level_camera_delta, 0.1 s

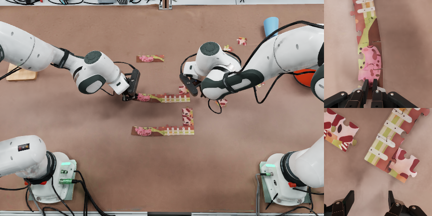R 175 1006 475, 2 100 -1, -55 2 84, 63. L -156 1022 456, 36 93 -6, -19 1 -98, 12. Camera 1038, -1 94 35, 100 2 0

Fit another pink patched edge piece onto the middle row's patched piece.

R545490478501553501499 L497503496499500501501
